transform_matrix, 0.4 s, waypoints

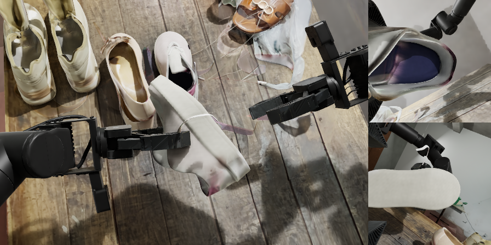R 451 -104 212, -16 98 -7, 49 2 -87, 108. L 446 13 212, -9 -99 -8, 49 2 -87, 96. Camera 154 94 964, 39 -9 -92, -23 -97 0
right matrix: 0.856 0.491 -0.162 0.451 0.175 0.020 0.984 -0.104 0.487 -0.871 -0.069 0.212; gripper: 0.108
left matrix: -0.869 0.487 -0.093 0.446 0.119 0.024 -0.993 0.013 -0.481 -0.873 -0.079 0.212; gripper: 0.096

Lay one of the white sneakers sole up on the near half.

right matrix: 0.859 0.478 -0.183 0.440 0.183 0.048 0.982 -0.019 0.478 -0.877 -0.046 0.205
left matrix: -0.869 0.487 -0.093 0.446 0.119 0.023 -0.993 0.013 -0.481 -0.873 -0.077 0.212; gripper: 0.054
